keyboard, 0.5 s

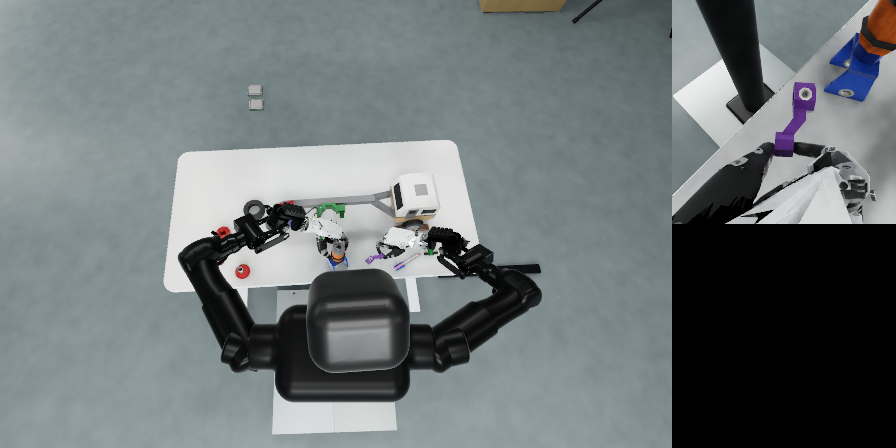R 178 1127 300, -48 77 -42, -70 -5 71, 14, tips -17 123 197, -18 158 214, -29 117 165, -49 121 160, -70 124 156. L 19 1056 290, 32 71 -63, 87 5 49, 49, tips 19 96 206, 20 174 208, 30 114 158, 51 119 153, 72 125 149. Camera 1207, 1 94 35, 100 -1 0

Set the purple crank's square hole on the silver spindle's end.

R> a20 r42 w13 k5 e9 j6 x14 thumb 0 1 0 L> a7 r14 w13 z6
